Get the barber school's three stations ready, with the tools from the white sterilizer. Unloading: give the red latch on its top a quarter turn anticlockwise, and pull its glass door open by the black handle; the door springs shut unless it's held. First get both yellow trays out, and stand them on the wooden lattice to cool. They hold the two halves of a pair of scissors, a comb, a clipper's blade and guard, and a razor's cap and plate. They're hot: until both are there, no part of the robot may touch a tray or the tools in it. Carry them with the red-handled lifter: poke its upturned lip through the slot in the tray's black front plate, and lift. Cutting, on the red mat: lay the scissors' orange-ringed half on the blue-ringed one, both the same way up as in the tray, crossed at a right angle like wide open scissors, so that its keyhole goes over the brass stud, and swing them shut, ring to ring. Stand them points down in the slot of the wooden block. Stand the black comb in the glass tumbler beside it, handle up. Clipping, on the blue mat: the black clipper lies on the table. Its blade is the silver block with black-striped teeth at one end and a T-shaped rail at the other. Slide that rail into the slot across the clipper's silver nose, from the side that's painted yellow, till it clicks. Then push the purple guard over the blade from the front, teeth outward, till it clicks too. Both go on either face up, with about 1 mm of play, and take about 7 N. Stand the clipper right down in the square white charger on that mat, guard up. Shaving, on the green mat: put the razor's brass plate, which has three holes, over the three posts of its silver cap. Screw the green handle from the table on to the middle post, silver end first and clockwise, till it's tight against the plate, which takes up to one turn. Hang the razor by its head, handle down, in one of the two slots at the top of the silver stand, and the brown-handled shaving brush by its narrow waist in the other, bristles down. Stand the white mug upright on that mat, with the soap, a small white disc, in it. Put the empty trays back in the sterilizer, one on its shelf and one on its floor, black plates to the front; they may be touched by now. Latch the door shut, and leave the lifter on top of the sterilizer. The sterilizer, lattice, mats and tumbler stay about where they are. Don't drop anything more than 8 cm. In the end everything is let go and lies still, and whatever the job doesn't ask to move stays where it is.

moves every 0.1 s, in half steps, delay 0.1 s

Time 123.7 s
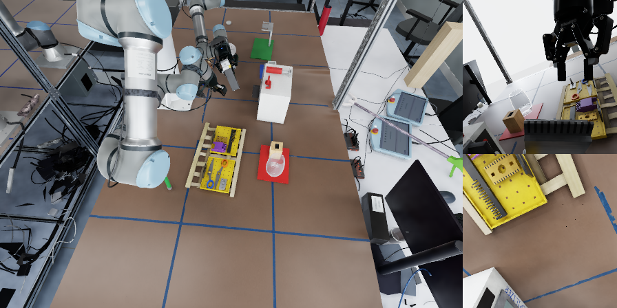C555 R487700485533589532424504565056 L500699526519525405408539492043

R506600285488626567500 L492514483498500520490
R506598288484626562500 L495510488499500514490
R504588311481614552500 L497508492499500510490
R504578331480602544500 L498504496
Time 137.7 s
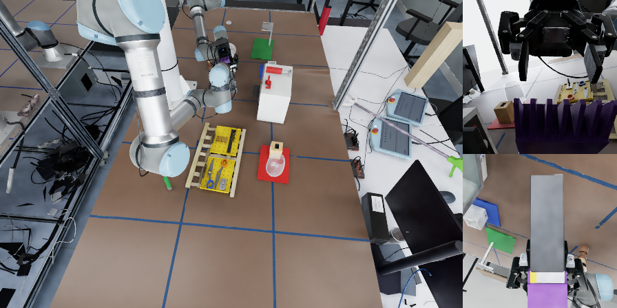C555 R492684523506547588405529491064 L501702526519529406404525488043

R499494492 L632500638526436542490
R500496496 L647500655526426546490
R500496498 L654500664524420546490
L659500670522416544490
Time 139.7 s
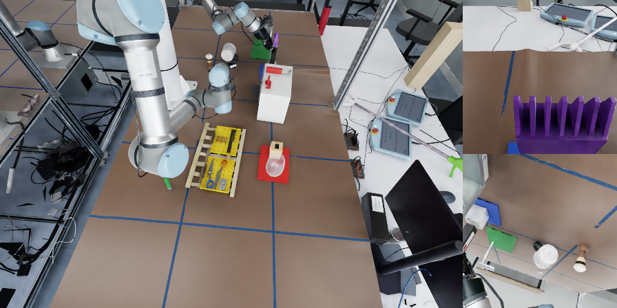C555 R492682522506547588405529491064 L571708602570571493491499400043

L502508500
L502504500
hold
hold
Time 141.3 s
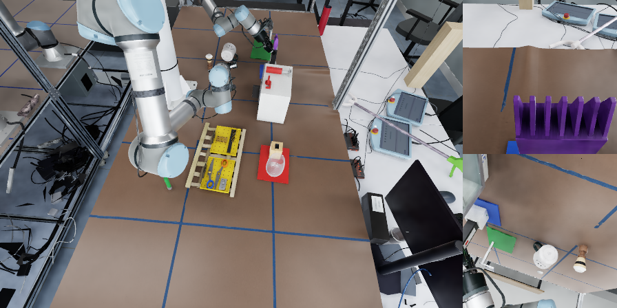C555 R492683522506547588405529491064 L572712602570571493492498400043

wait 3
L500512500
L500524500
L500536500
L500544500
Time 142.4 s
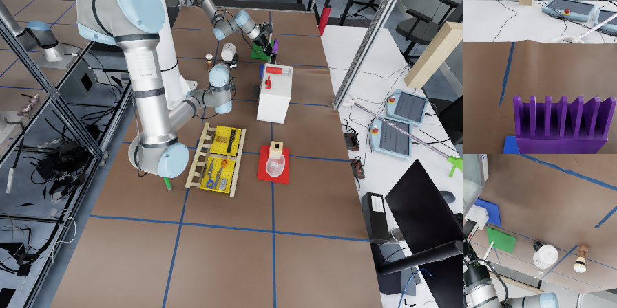C555 R492683522506547588405529491064 L572718602570571493492498400043

L498520500
L500516500
L500512500
L500508500
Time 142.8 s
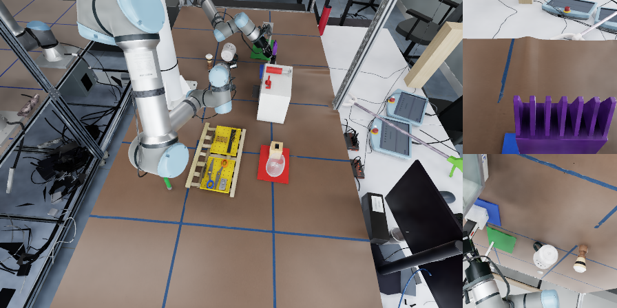C555 R492683522506547588405529491064 L572721602570571493492498400043

L500504498
hold
hold
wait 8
R497506486496498496460 L498502502500498500516
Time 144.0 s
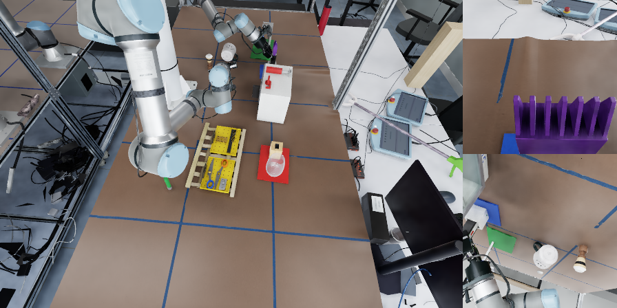C555 R492683522506547588405529491064 L572721601571570493492498400043

R495510470491496495460 L498502502500498500516
R487526427481490486460 L498502502500500500516
R481538387470484479490 L498502502500500500516
R475552346459476470466 L488492501500500500512
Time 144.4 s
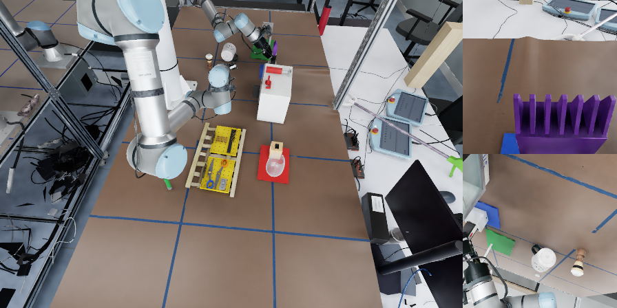C555 R492684518505550587406531488046 L572721601571570493493498400053

R470562316450472465480 L480482504
R467570296446466463494 L464466505
R464572286444462461495 L452454507
R463574281442458463500 L450452507
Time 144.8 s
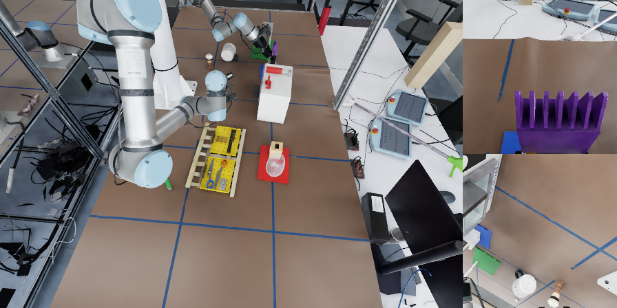C555 R488691498504564576413540471020 L570720601571570493492498400059

R463574277442456465500 L452454507
R463574275441454469500 L462464506
R461574275441452471500 L472472505
R461572275441450473500 L478480504
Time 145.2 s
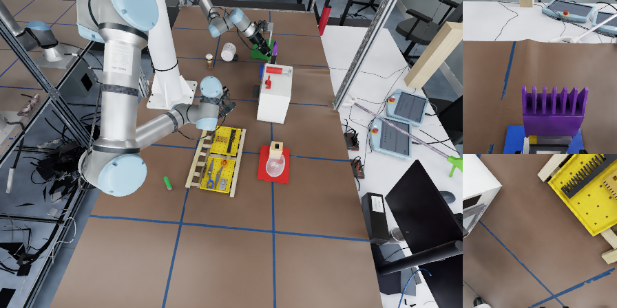C555 R484700472503580559427542447019 L565714602571570493492498400059

R461572275442448477500 L484484504
R461572275442446479500 L488490503
R462572273442444483500 L492494503
R463572277443444487500 L496496502
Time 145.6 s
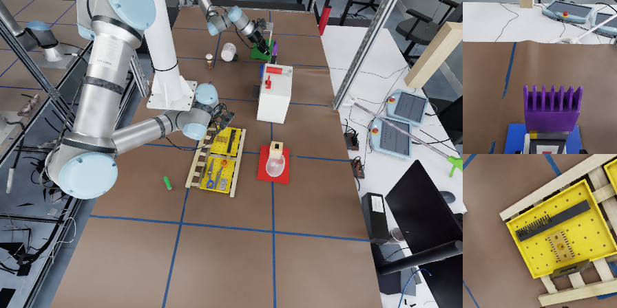C555 R480709445502592539445533424019 L563712602571570493492498400059

R463570279445444491500 L496498502
R465562300449450493500
R469554322455456496500
R474544356464464497500
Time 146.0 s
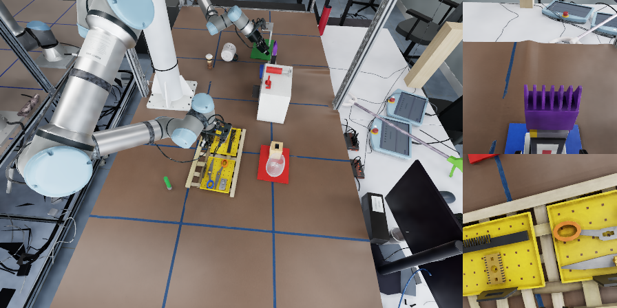C555 R476717419500599517465516408019 L562712602571570493492498400059

R481536383470472499500
R486528415478478500500
R488522437484484500500
R492514457490490499500
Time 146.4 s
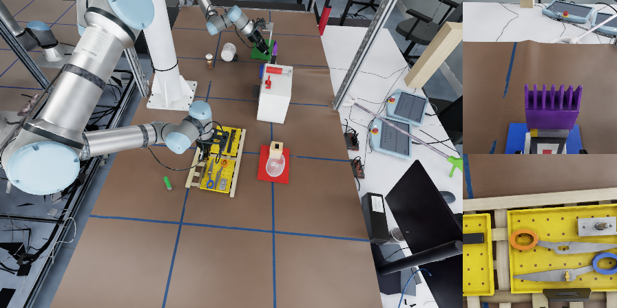C555 R473722405500600504478504403019 L562712602571570493493498400059

R493510469492494501500
R496506480496496500500
R497504488
R497504492
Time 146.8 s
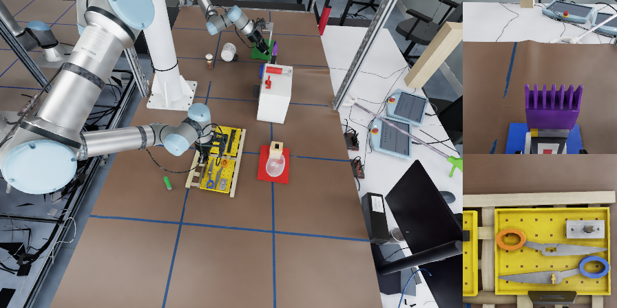C555 R472723401500600501482501402019 L562712602571570493493498400059

R499502494
R499502494
R500502496
R500500496
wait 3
R502512496
R506526495
R512558495
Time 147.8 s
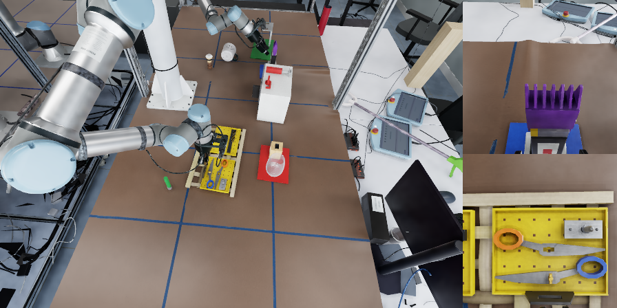C555 R472724400500600500482500402019 L562712602571570493493498400059

R518586496
R518598498
R516602498
R510588499
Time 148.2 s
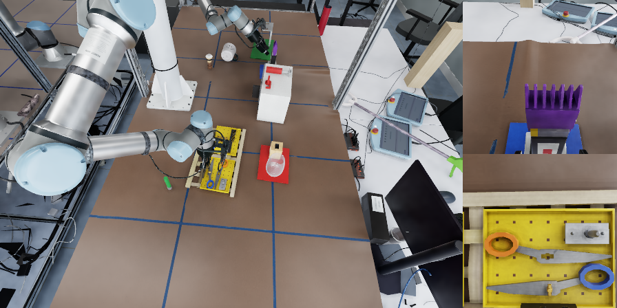C555 R474734399500600500482500402019 L562712602571570493493498400059

R506574501
R504556502
R502542502
R502530502
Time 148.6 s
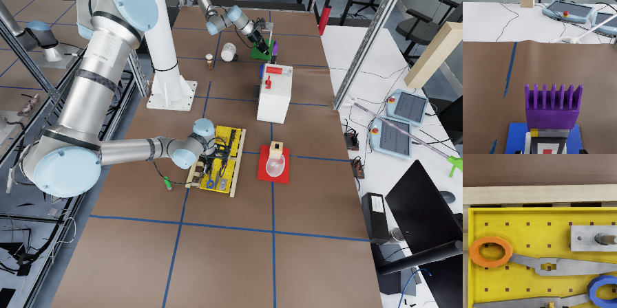C555 R475742399500600500482500402019 L562712602571570493493498400059

R500522502
R500514502
R500510502
R500506502
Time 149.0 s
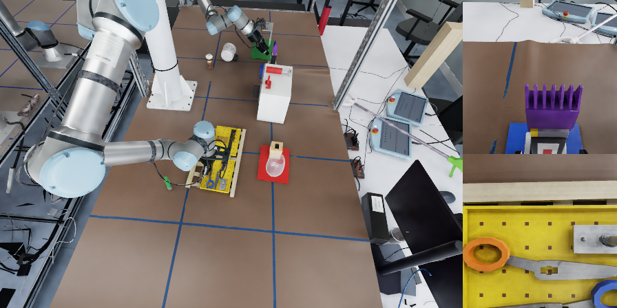C555 R475744399500600500482500402019 L562712602571570493493498400059

hold
hold
hold
hold
R500500502498500500481
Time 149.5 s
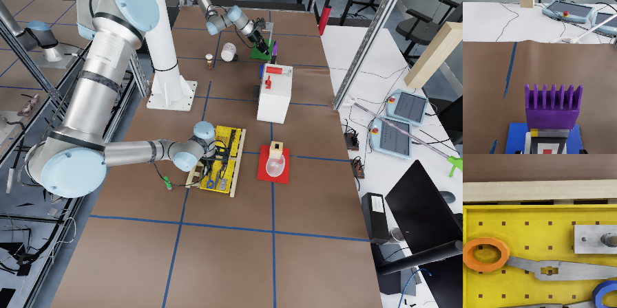C555 R475745399500600500482500402019 L562712602571570493493498400059

R500500500498500500481
R500498500498500500481
hold
R500496500500500500490
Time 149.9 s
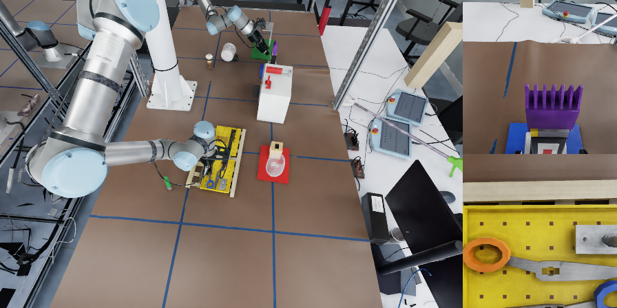C555 R475745399500600500482500402009 L562712602571570493493498400059

R500498500500500500492
R500498500500500500492
R500482500500500500492
R500468500
R504442520
R506422540
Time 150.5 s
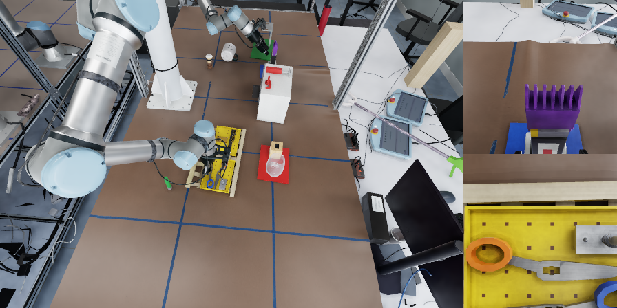C555 R475743400500600499482499402008 L562712602571570493493498400059

R514420583
R519424619500498500492
R525434656500496500492
R530442686
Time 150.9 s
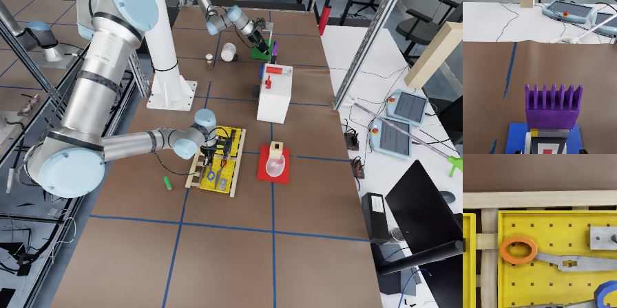C555 R477735408500600499482499402008 L562712602571570493493498400059

R531456704500494500492
R532464714500494500492
R533478718500494500492
R533486722500494500492
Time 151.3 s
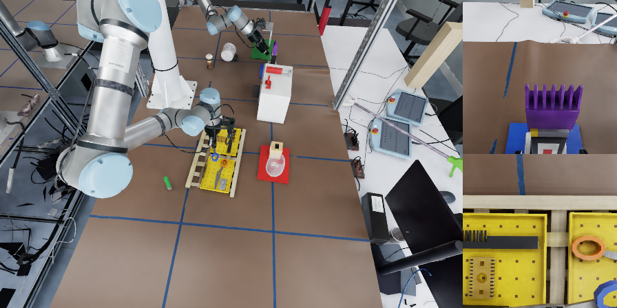C555 R481729431500600499484499401008 L562712602571570493493498400059

R533498722500494500492
R533506722500494500492
R535520720500494500492
R535530720500494500492
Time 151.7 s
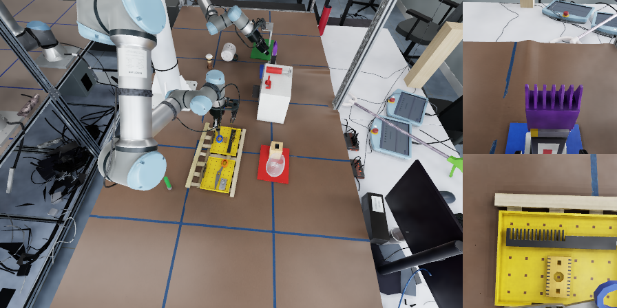C555 R485729461500600500487500401008 L562712602571570493493498400059

R534542714500494500492
R532550708500494500492
R527552682
R523550661
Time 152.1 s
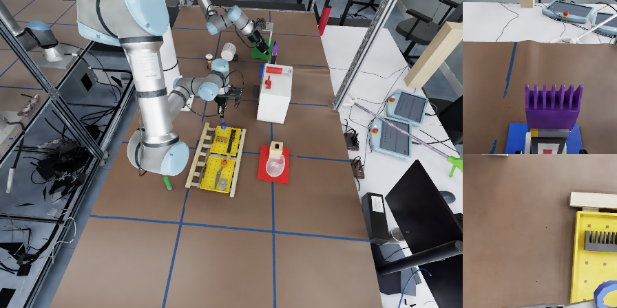C555 R490735487500600500490500401008 L562712602571570493493498400059

R518542627498496500492
R515534599
R511526571
R509520549
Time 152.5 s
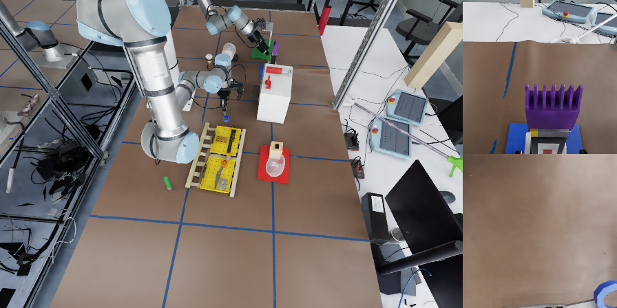C555 R492739501500600499491499400008 L562712602571570493493498400059

R505514534
R504510524
R504512516
R501516510
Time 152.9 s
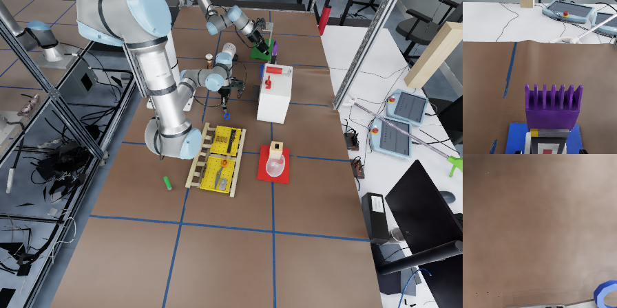C555 R492741506500600499491499400008 L562712602571570493493498400059

R501526506
R500534504
R500534502
R500530500
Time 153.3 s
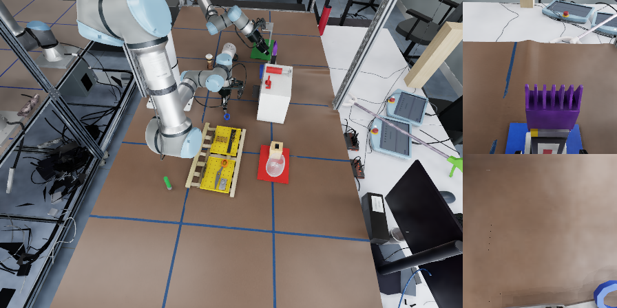C555 R493744507500600499491499400008 L562712602571570493493498400059

R500524500
R500518500
R500512498
R500508498
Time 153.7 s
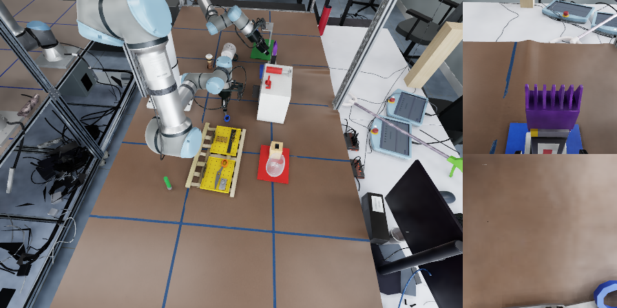C555 R493747507500600499491499400008 L562712602571570493493498400059

R500504498
hold
hold
hold
R500500498500500500514
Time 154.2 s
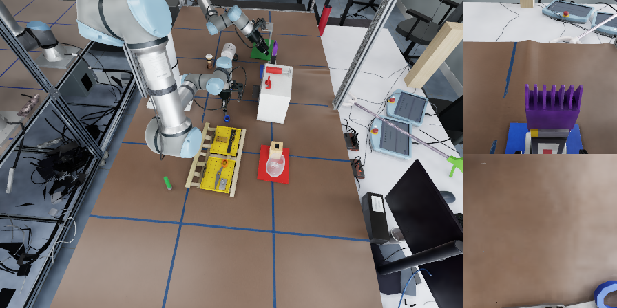C555 R493748507500600499491499400008 L562712602571570493493498400059

R500500500500500500514
R500500500500500500514
R500500500500500500514
R500484500500500500510
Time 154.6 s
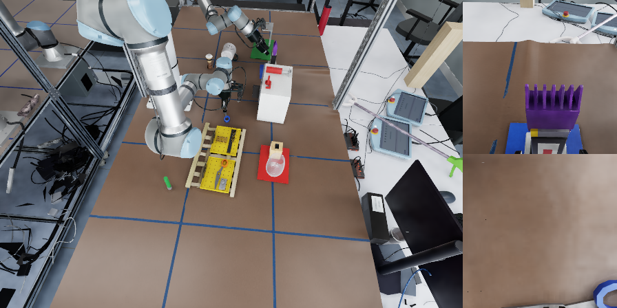C555 R493748507500600499491499400017 L562712602571570493493498400059

R500470500
R502436496500502500500
R503408492500504500500
R504408459500522500500
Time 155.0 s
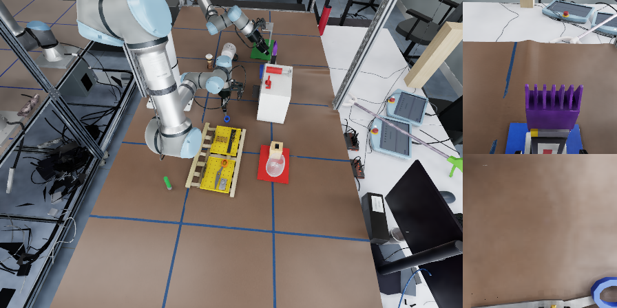C555 R492743507500600499491499400022 L562712602571570493493498400059

R505418427500538500500
R507436381500562500500
R507452343500582500500
R508462312502598500500
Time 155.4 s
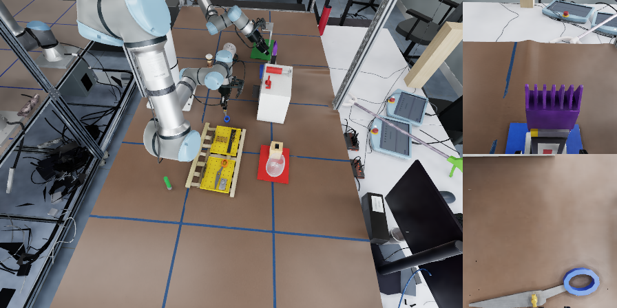C555 R493734497500600499474499404022 L562712602571570493493498400059

R510466292502608500500
R509470282502614500500
R511470274500618500500
R509470272500620500500
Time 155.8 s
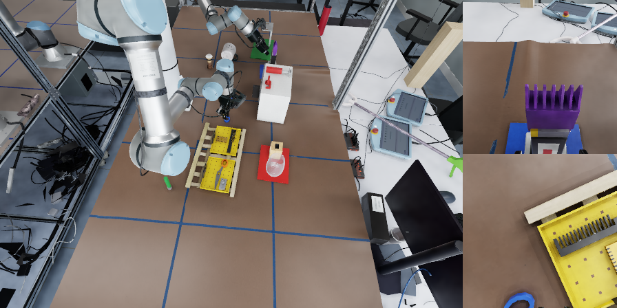C555 R494731475500600499439499421022 L562712602571570493493498400059

R508470270500620500500
R509470274500620500500
R509472278500618498500
R507474300500606498500
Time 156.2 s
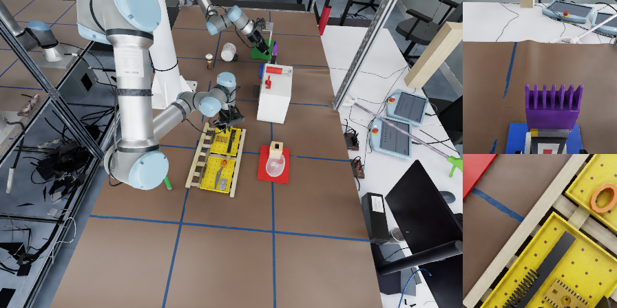C555 R495728447499600499408499460022 L562712602571570493493498400059

R507476323500594498500
R505480357500576500500
R503484387502560500500
R502490415502544500500
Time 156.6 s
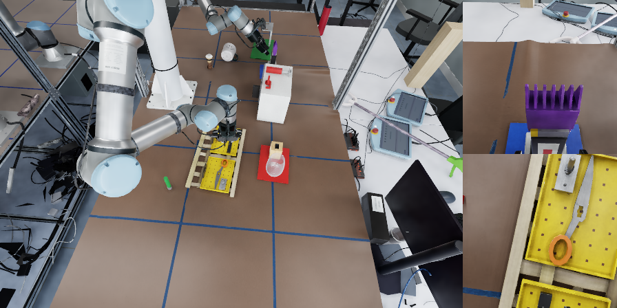C555 R496725425500600499400500499022 L562712602571570493493498400059

R502492438500534500500
R502494458500522500500
R501496472500516500500
R502498482500510500500
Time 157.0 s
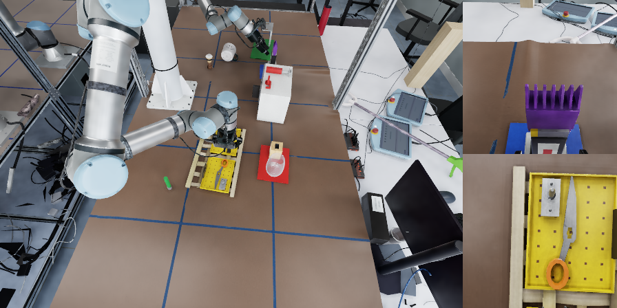C555 R497724416500600500401500515022 L562712602571570493493498400059

R501498490
R501500494
hold
hold
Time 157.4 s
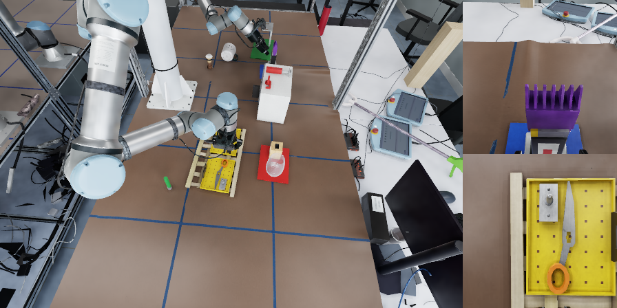C555 R497724415500600500402500518022 L562712602571570493493498400059

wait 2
R500512498500500500490
R499524494500500500490
R499554488500500500490
R496584484
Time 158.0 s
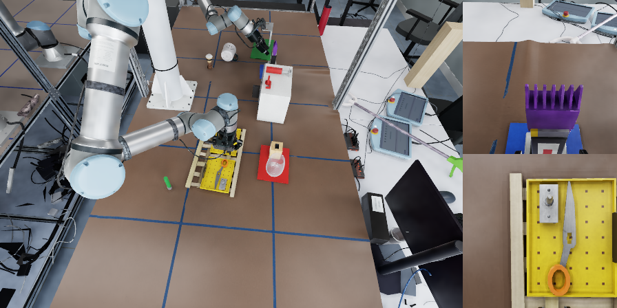C555 R497725414500600500402500518019 L562712602571570493493498400059

R496596484
R497600486
R499588492
R500574496
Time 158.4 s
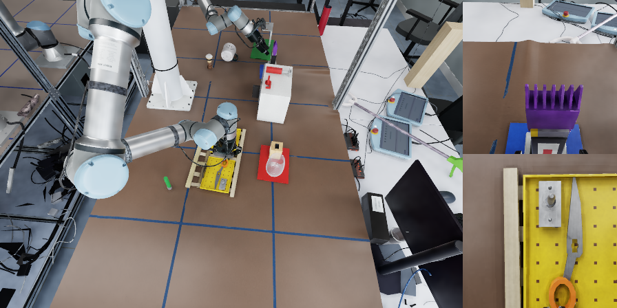C555 R496736412499600500402500519013 L562712602571570493493498400059

R500556498
R500542500
R500530502
R500520502
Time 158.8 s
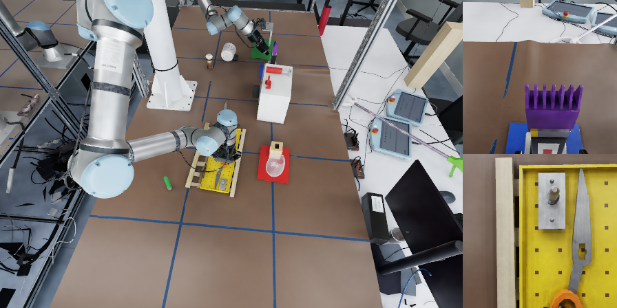C555 R496744411499600500402500519013 L562712602571570493493498400059

R500514502
R500508502
R500504502
hold
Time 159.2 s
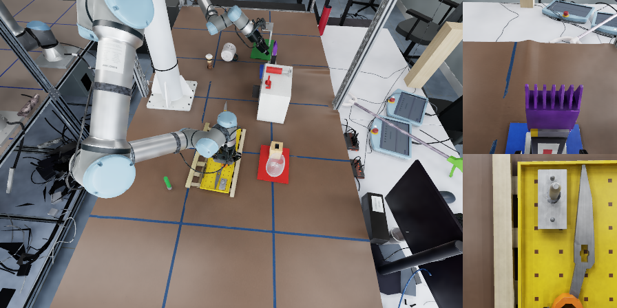C555 R496745411499600500402500519013 L562712602571570493493498400059

hold
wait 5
R500500500500500500487
R500500500500500500487
R500500500500500500487
